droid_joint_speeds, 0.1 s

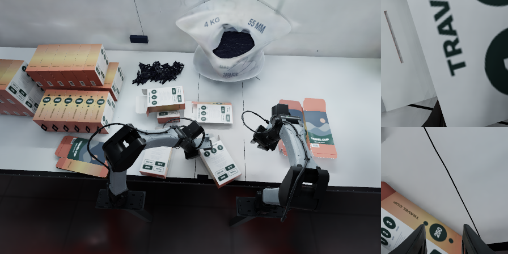R joints -5 79 60 -64 -16 26, 252 -283 124, 14 27 -95, -48 -82 -31, 33. L joints -50 110 65 -26 11 24, 236 -20 15, 7 -37 -93, -97 -23 2, 1. Camera -171 -16 987, 49 3 -87, 5 -100 -1

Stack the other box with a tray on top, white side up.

[0.00, 0.00, 0.00, 0.00, 0.00, 0.00, 0.67, -0.01, 0.00, 0.01, -0.01, -0.02, -0.01, 1.00]
